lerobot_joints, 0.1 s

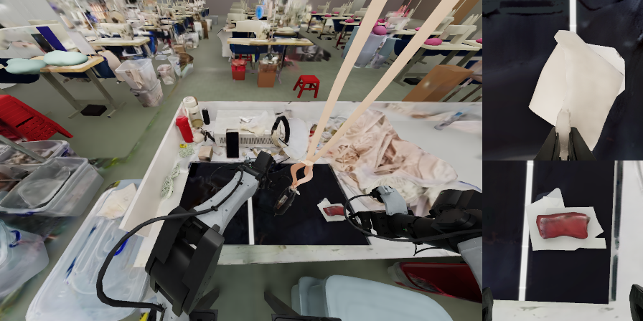R joints -43 91 78 -58 -19 -47, 296 -390 170, 45 2 -89, 12 -99 4, 98. L joints -28 122 96 -40 -15 -29, 464 -9 77, 47 4 -88, 7 -100 0, 8. Camera 144 22 629, 63 2 -78, 5 -100 1
{"right_j1.pos": -43.0, "right_j2.pos": 90.8, "right_j3.pos": 78.2, "right_j4.pos": -57.9, "right_j5.pos": -19.0, "right_j6.pos": -47.1, "right_grip.pos": 99, "left_j1.pos": -28.3, "left_j2.pos": 121.7, "left_j3.pos": 95.7, "left_j4.pos": -39.6, "left_j5.pos": -14.9, "left_j6.pos": -28.8, "left_grip.pos": 8}

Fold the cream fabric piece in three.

{"right_j1.pos": -43.0, "right_j2.pos": 90.8, "right_j3.pos": 78.2, "right_j4.pos": -57.9, "right_j5.pos": -19.0, "right_j6.pos": -47.1, "right_grip.pos": 100, "left_j1.pos": -28.5, "left_j2.pos": 122.6, "left_j3.pos": 96.2, "left_j4.pos": -41.3, "left_j5.pos": -15.7, "left_j6.pos": -29.2, "left_grip.pos": 0}
